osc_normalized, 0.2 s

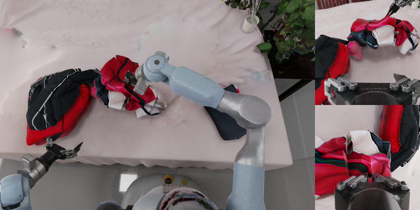R 562 231 236, 20 52 -83, 26 79 56, 10. L 296 444 216, 74 -32 -60, -39 -92 0, 104. Camera 122 59 1127, 35 1 -94, 4 -100 0

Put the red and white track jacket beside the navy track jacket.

[-0.055, 0.035, -0.315, 0.014, -0.003, 0.011, 1.00, 0.000, 0.000, 0.000, 0.000, 0.000, 0.000, -1.00]
